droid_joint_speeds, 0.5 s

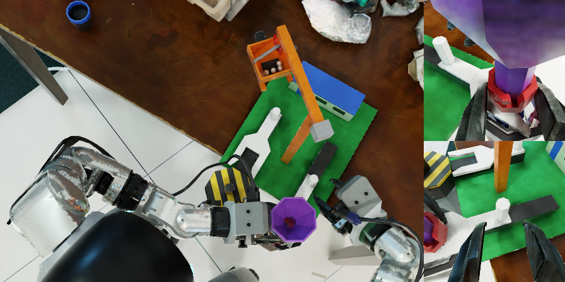R joints -53 -54 66 46 53 -21 67, 312 -118 69, 14 85 -52, 99 -17 0, 35. L joints -26 21 -74 -1 -29 -2 27, 225 -101 48, 64 -72 -26, -75 -67 0, 40. Camera 82 -61 987, 18 16 -97, 66 -75 0

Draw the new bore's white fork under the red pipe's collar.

[-0.01, 0.00, 0.00, 0.02, 0.01, -0.01, 0.02, 0.53, 0.01, 0.00, 0.01, 0.00, -0.01, 0.00, 0.01, 1.00]
